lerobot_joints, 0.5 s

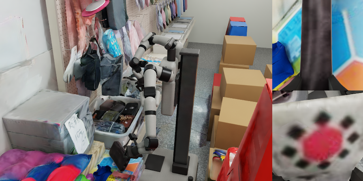R joints -93 29 -93 -119 -51 -66 -34, 182 -18 858, -20 -7 -98, -88 46 14, 50. L joints -17 85 -95 -45 38 -75 8, 131 575 718, 69 -19 -70, -61 -66 -43, 22. Camera -287 1737 1750, 26 -86 -43, -96 -29 0
{"right_j1.pos": -93.4, "right_j2.pos": 29.3, "right_j3.pos": -93.2, "right_j4.pos": -119.0, "right_j5.pos": -50.6, "right_j6.pos": -66.1, "right_j7.pos": -33.7, "right_grip.pos": 56, "left_j1.pos": -17.2, "left_j2.pos": 85.4, "left_j3.pos": -94.8, "left_j4.pos": -44.8, "left_j5.pos": 37.5, "left_j6.pos": -74.6, "left_j7.pos": 7.7, "left_grip.pos": 24}

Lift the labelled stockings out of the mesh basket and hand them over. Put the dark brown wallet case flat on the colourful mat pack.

{"right_j1.pos": -90.6, "right_j2.pos": 21.4, "right_j3.pos": -90.4, "right_j4.pos": -116.5, "right_j5.pos": -52.6, "right_j6.pos": -68.2, "right_j7.pos": -32.4, "right_grip.pos": 49, "left_j1.pos": -15.9, "left_j2.pos": 84.1, "left_j3.pos": -93.0, "left_j4.pos": -44.5, "left_j5.pos": 36.4, "left_j6.pos": -72.9, "left_j7.pos": 9.1, "left_grip.pos": 56}
